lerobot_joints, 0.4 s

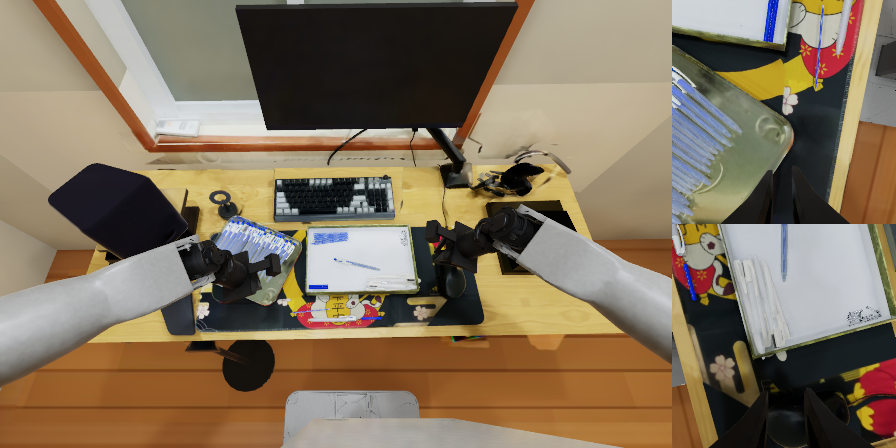R joints -20 -53 53 100 -7 -35 45, 462 -189 179, 10 41 -91, 97 -24 0, 22. L joints 32 65 -76 -104 17 32 34, 399 250 152, 6 -30 -95, -98 -19 0, 12. Torso joints -103. Base. Head 0 62. Camera 160 58 925, 47 0 -89, 0 -100 0
{"right_j1.pos": -20.0, "right_j2.pos": -53.3, "right_j3.pos": 52.7, "right_j4.pos": 99.6, "right_j5.pos": -7.2, "right_j6.pos": -34.9, "right_j7.pos": 44.6, "right_grip.pos": 24, "left_j1.pos": 32.4, "left_j2.pos": 64.5, "left_j3.pos": -75.9, "left_j4.pos": -103.5, "left_j5.pos": 16.7, "left_j6.pos": 32.1, "left_j7.pos": 33.7, "left_grip.pos": 13, "t1.pos": -103.2, "forward.pos": 0.0, "left.pos": 0.0, "turn_left.pos": 0.0, "pan.pos": 0.0, "tilt.pos": 62.5}

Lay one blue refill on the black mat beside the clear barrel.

{"done": true}
